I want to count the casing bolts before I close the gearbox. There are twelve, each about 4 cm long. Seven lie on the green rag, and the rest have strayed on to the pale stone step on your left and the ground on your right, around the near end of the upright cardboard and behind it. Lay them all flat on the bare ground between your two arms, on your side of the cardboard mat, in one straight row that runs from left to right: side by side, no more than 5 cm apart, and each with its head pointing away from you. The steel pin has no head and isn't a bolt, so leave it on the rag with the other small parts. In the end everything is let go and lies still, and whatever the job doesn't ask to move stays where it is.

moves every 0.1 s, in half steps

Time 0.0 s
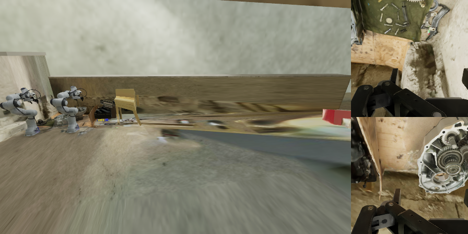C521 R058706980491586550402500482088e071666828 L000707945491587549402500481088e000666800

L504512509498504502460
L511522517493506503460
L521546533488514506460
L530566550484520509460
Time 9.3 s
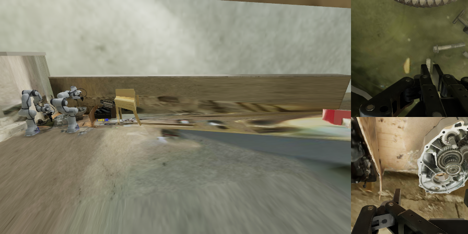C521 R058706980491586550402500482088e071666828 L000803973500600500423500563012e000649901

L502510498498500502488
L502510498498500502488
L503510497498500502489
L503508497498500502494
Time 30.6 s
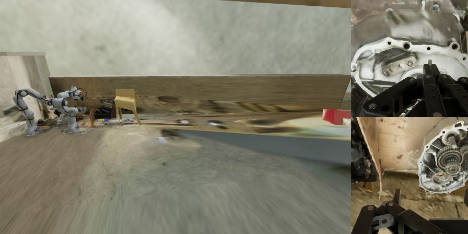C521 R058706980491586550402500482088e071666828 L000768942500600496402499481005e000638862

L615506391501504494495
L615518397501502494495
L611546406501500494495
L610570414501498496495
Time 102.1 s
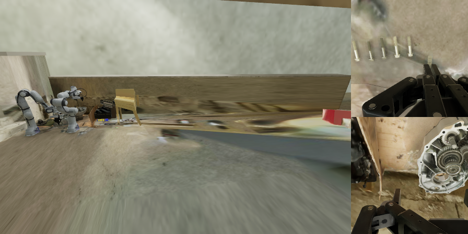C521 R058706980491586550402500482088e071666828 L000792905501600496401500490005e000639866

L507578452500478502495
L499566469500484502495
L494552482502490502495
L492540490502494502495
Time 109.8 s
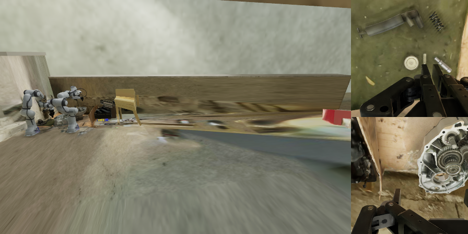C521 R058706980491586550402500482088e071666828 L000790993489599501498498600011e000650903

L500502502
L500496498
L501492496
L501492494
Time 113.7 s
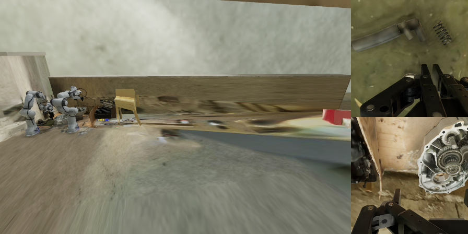C521 R058706980491586550402500482088e071666828 L000802994489599501498498600011e000656911

L499500504
L500502502
L500502502
L500504502
L500506502
L500506502
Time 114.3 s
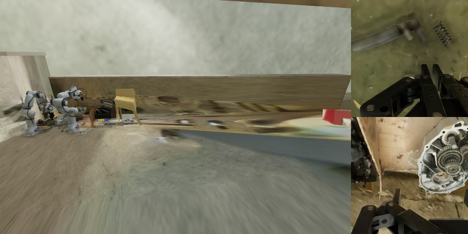C521 R058706980491586550402500482088e071666828 L000803994489599501497498600011e000656912

L499506504
L501504504
L501504504
L501504504
L501504504
L501504504
L501504504
L499504504
L499504504
L500502502500500500489
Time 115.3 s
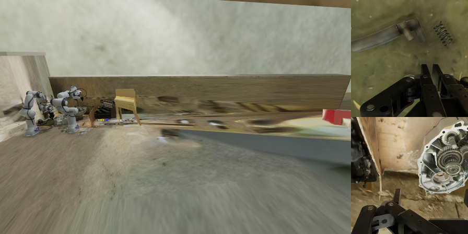C521 R058706980491586550402500482088e071666828 L000803994490599501497498600010e000656912

L500502502500500500489
L500502502500500500490
L500504498500500500495
L500504498500500500495
L500504498500500500495
L500486498
L502468498
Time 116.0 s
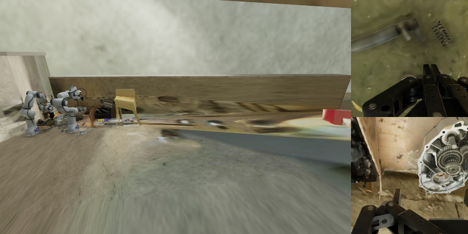C521 R058706980491586550402500482088e071666828 L000803994490599502498498600005e000656912

L507438495500498500495
L514408491500494500495
L544376469500478502495
L572354446499460504495
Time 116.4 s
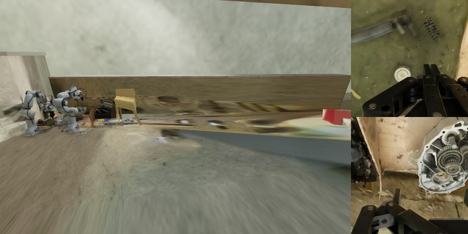C521 R058706980491586550402500482088e071666828 L000795997490599502493497600005e000653908

L595348423499446504495
L608352403501440504495
L608372385502436502495
L604388374502434502495
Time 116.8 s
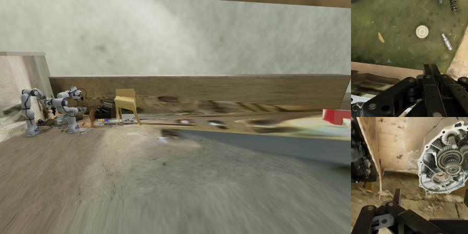C521 R058706980491586550402500482088e071666828 L000777989489599499464497593005e000645892

L602414365502434502495
L601434361503436503495
L602454357503438503495
L599464352503438505495
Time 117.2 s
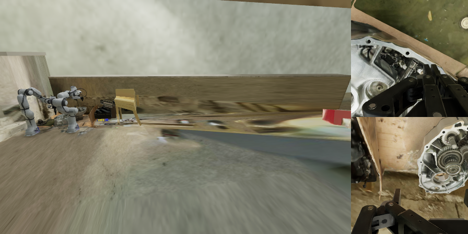C521 R058706980491586550402500482088e071666828 L000769973491599496436497577005e000640878

L592472348503440505495
L588472348503442503495
L582476346504444501495
L581480342504444499495
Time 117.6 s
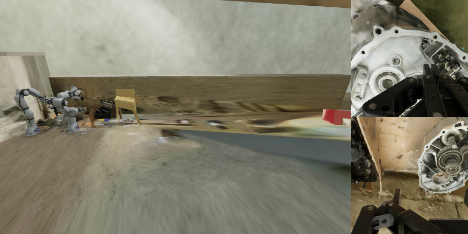C521 R058706980491586550402500482088e071666828 L000767955491599494417496556005e000639868

L578488337502444498495
L574496336500444498495
L567512337501444496495
L562526342501444496495
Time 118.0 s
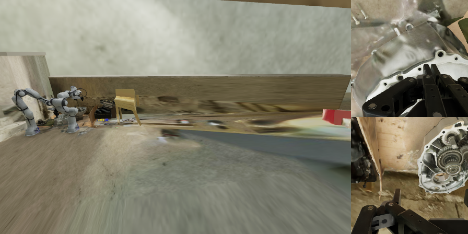C521 R058706980491586550402500482088e071666828 L000769933495599491406498533005e000638860

L554546350501446496495
L549564357501446496495
L540580368500448498495
L534594374500450498495
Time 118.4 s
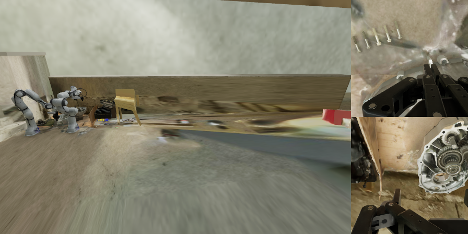C521 R058706980491586550402500482088e071666828 L000779913500599490400501508005e000638858

L528598385500454502495
L526598393499458504495
L520590410499466504495
L517584426499470504495
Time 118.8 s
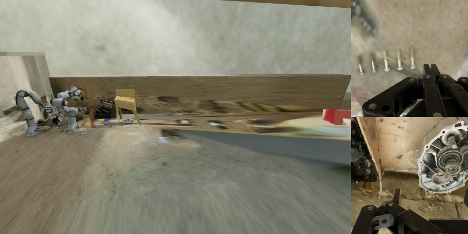C521 R058706980491586550402500482088e071666828 L000793899503599490401502490005e000639864

L505572450499480504495
L497564469499486504495
L492550482499490504495
L494538488500492502495
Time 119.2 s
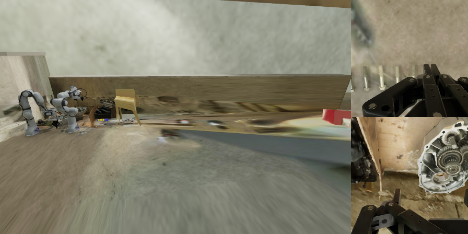C521 R058706980491586550402500482088e071666828 L000803895502599489401501484005e000641871

L496526491502494502495
L498518491
L496510491
L496504491
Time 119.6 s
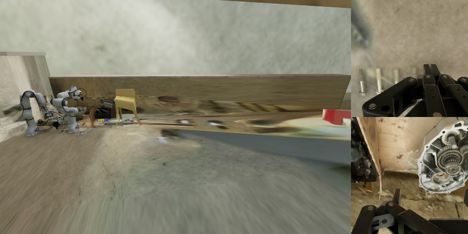C521 R058706980491586550402500482088e071666828 L000807894502599490401501483005e000643874

L495500493
L495496493
L494496492
L494496492
L494496492
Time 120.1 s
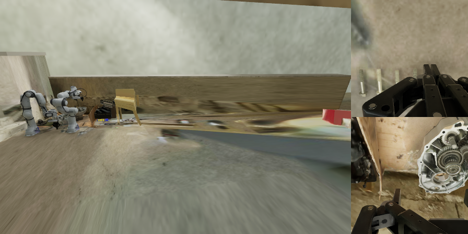C521 R058706980491586550402500482088e071666828 L000807894502599490401501483005e000644875

L494496492
L491496494
L490496498
L489496502
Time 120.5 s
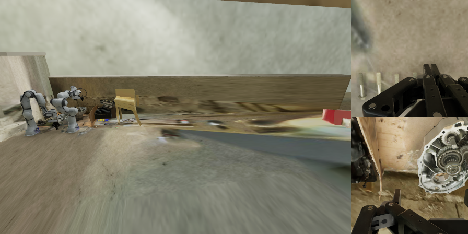C521 R058706980491586550402500482088e071666828 L000807893502599490402500482005e000644874

L491494504
L495494503
L498492502
L498492502
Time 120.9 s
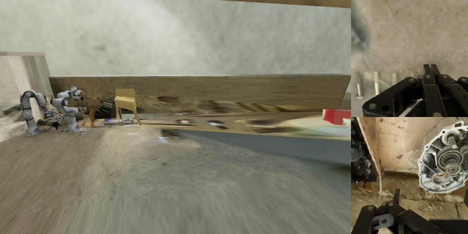C521 R058706980491586550402500482088e071666828 L000807893501599490402500482005e000643874

L500492502
L500494502
hold
hold
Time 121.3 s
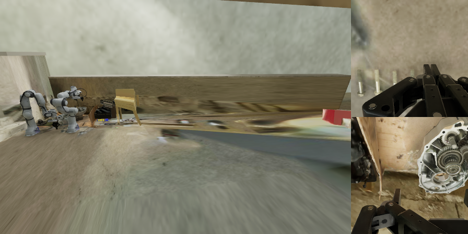C521 R058706980491586550402500482088e071666828 L000806894502600491402500482005e000643874

hold
hold
hold
L500502498498500500514
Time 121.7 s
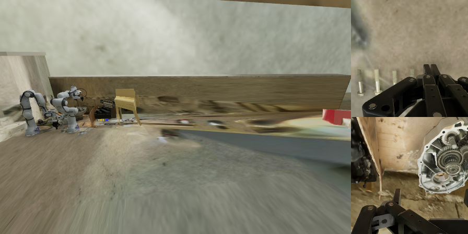C521 R058706980491586550402500482088e071666828 L000806894502600491402500482005e000643873

L500502498498500500512
L500502498498500500512
hold
L500486498
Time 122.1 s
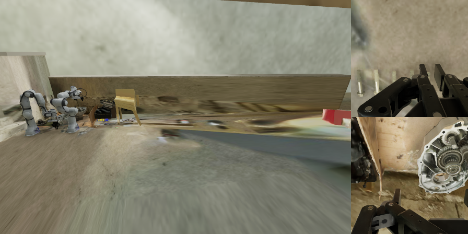C521 R058706980491586550402500482088e071666828 L000806894502600491402500482017e000643873

L500470498
L494438507
L488410516
L451396544500498498500
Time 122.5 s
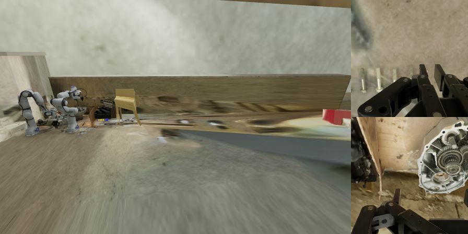C521 R058706980491586550402500482088e071666828 L000800894501599488402499482017e000641868

L414392571500498498500
L379400590500498498500
L363410596499500496500
L356422593501500496509
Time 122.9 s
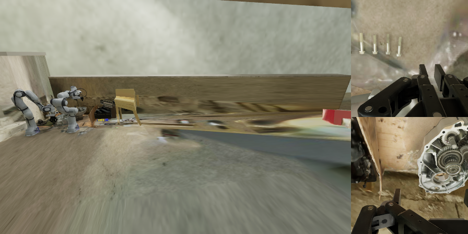C521 R058706980491586550402500482088e071666828 L000786906501599485402498478017e000639855

L355432588501500496509
L353446580501500496509
L350456575501500496500
L346466566503498497500
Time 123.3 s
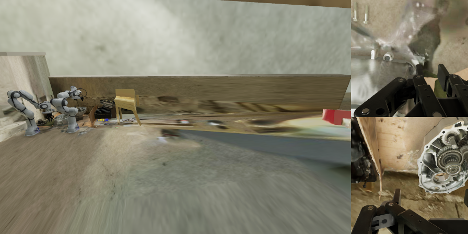C521 R058706980491586550402500482088e071666828 L000778917503599484403499476027e000641844

L341472559
L338476546505498497500
L334478534507498497500
L331478521507498497500
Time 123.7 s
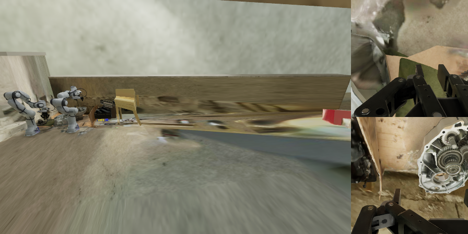C521 R058706980491586550402500482088e071666828 L000775923504599485404499472027e000642837

L329478511509498496500
L330478501509498496500
L329478494511498496500
L328478488511498498500
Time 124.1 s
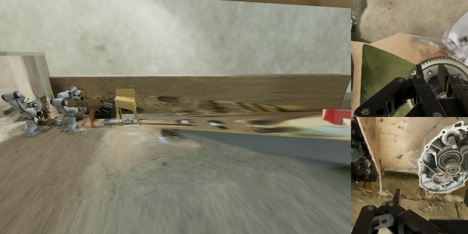C521 R058706980491586550402500482088e071666828 L000774922506599488405502469027e000644831

L325476485510498500500
L322476478510498500500
L321478474510498500500
L319480467508498502500
